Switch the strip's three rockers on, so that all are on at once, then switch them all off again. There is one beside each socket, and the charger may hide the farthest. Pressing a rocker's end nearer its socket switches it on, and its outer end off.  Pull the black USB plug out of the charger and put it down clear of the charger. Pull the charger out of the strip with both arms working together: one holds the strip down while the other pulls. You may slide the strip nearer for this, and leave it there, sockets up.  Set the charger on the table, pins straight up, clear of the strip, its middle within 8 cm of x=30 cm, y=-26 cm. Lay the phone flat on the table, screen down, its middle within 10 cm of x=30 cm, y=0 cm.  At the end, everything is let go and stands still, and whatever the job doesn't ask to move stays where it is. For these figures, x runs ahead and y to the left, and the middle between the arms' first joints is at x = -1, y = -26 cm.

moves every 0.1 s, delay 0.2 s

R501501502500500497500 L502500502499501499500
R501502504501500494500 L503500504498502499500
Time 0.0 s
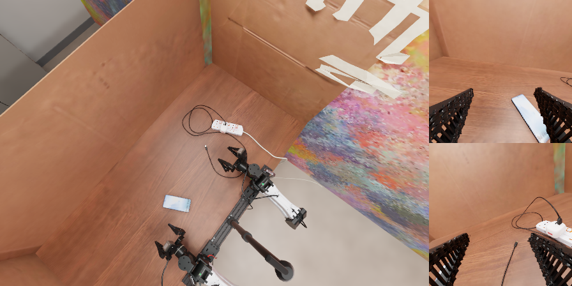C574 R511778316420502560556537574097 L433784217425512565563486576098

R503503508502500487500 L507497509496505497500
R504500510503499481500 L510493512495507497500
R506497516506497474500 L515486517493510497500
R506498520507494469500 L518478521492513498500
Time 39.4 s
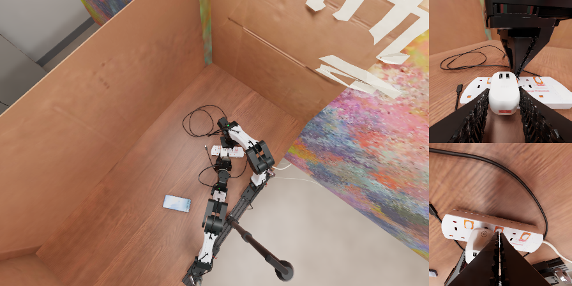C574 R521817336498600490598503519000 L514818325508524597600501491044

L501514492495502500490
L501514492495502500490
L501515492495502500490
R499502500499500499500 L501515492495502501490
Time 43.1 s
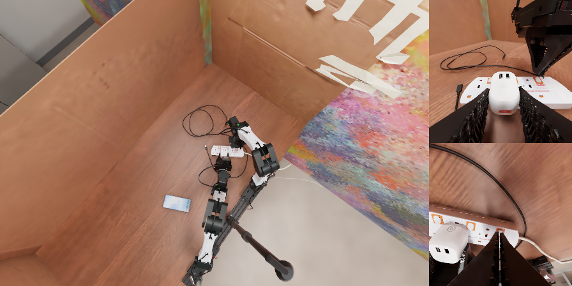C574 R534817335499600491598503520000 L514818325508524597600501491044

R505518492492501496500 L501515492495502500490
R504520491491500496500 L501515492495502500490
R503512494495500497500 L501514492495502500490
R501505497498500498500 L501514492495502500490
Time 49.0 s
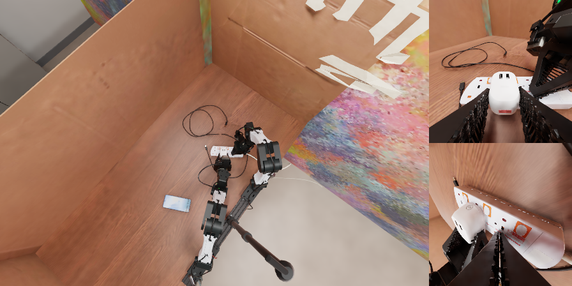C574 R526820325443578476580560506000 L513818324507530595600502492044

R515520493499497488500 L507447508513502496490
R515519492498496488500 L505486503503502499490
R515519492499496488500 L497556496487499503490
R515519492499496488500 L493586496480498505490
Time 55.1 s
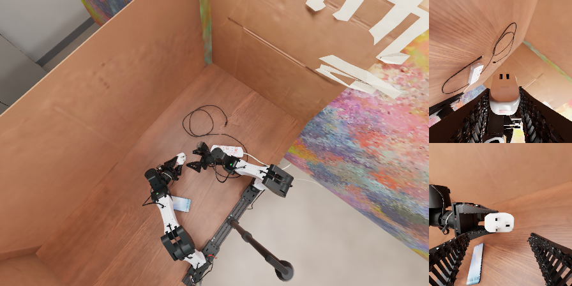C574 R465780310405528511525552582096 L453785309548537580458430558044

R498500500
R496500500
R491502500
R487504501
R481505503
R477503505
R475502505
R474503506
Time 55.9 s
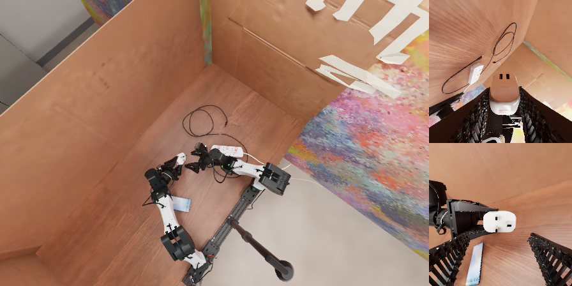C574 R461783309405529510525552582096 L453785309548537580458430558044

R476503506
R479503506
R483501505
R486500505
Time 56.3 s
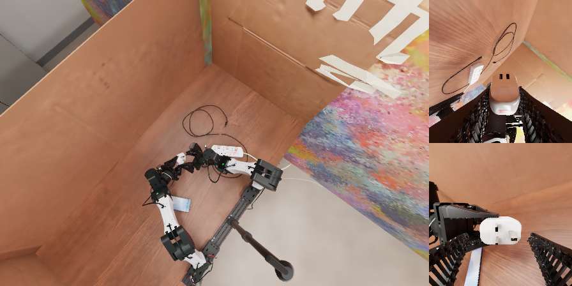C574 R455785310405530510525552582096 L452786309548537580458430558044

R490499505
R492498504
R494498503
R494498503
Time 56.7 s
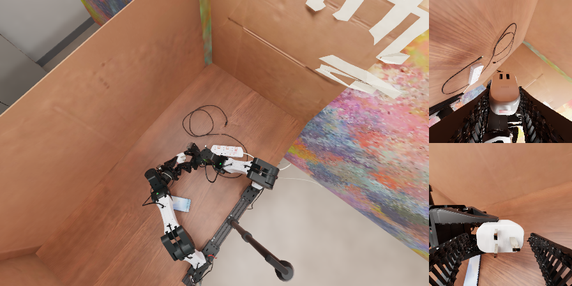C574 R453786310405530510525552582096 L452786309547538580458430558044

R494498503
R494498503
R496499502
R498500502
R499500501
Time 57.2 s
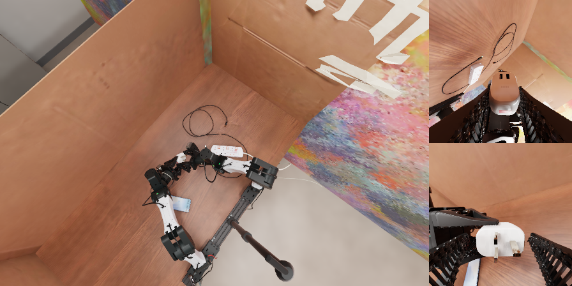C574 R451785311405529511525552582096 L452786309547538580458430558044

hold
hold
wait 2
R500500500500500500462
R500500500500500500462
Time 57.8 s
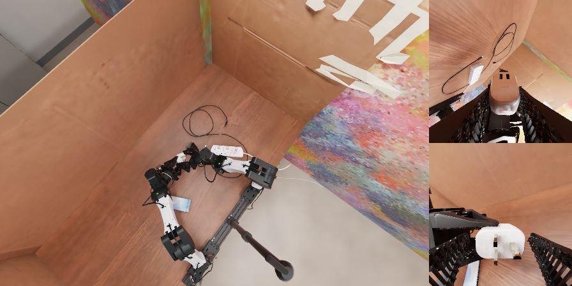C574 R451785311405529511525552582096 L452786309547538580458430558044

R500500500500500500481
R500499499500499500489
R500499499500499501489
R499499499500499501489
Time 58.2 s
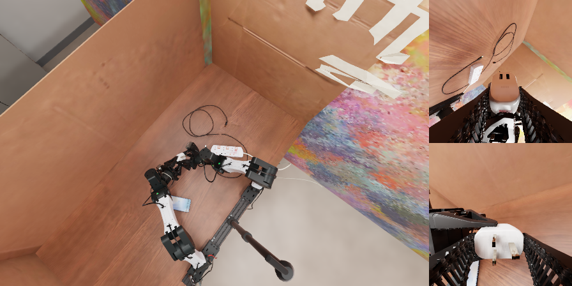C574 R451785312405529512526551582069 L452786309548537580458430558044

hold
hold
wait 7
L500500499500500500533
L500500499500500500533
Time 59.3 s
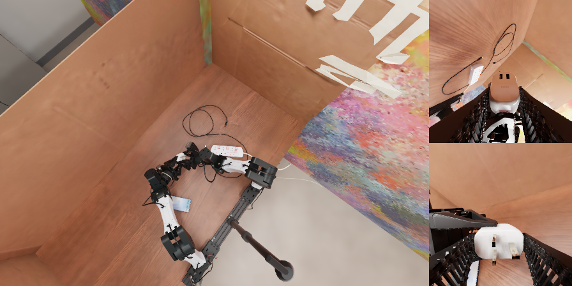C574 R451785312405528511525552582069 L452786309547538580458430558044

L498499496500500500521
L497497493
L493494485
L489489477
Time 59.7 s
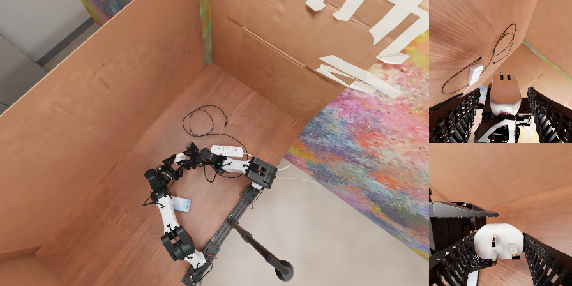C574 R451785311405528511524552582069 L452786309547538580458430558075

R502504497500500496490 L485482466499501505500
R503506495500499494490 L484476460498502510500
R506509488502498488490 L486474457497503519505
R506506482505497484490 L485474459496504526505
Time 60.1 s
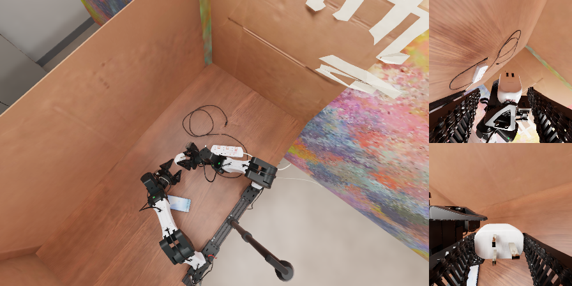C574 R452788311406533510527552581069 L448786299547545576455438564075

R508506475508496479490 L484477460492505535507
R509506474511495476490 L480479461489505541505
R511510474513495472490 L478482460487505545507
R512513474514495470490 L476486458484504546505
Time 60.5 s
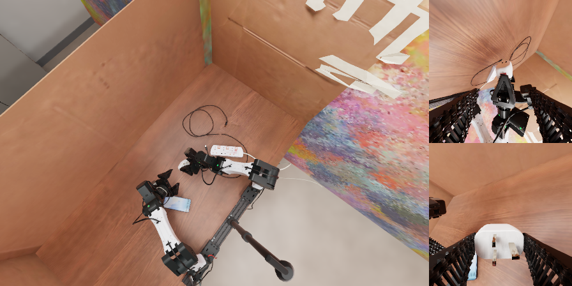C574 R456797301420560503536545582069 L447782283540565565471442576084

R511516476514495470490 L476488456481503546507
R511524477513495468490 L478489455479503546505
R512531481512496470490 L479489453478503545507
R510532483511496474490 L479492449476502544505
